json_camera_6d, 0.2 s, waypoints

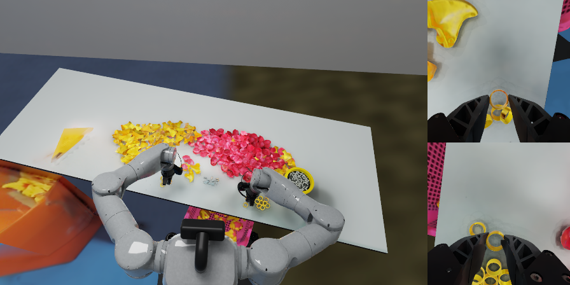R 183 293 1317, -18 52 84, 14 -83 54, 23. L -243 212 1361, -4 63 77, -17 76 -63, 23. Camera 1301, 2 -55 -84
{"right": {"position": [0.183, 0.293, 1.317], "rotation": [-0.972, -0.221, -0.077, 0.144, -0.827, 0.544], "gripper": 0.023}, "left": {"position": [-0.243, 0.212, 1.361], "rotation": [0.984, 0.158, -0.076, -0.171, 0.759, -0.628], "gripper": 0.023}}

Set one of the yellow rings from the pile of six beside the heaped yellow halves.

{"right": {"position": [0.173, 0.316, 1.303], "rotation": [-0.972, -0.222, -0.082, 0.142, -0.824, 0.548], "gripper": 0.016}, "left": {"position": [-0.221, 0.223, 1.357], "rotation": [0.925, 0.231, -0.300, -0.371, 0.720, -0.587], "gripper": 0.013}}
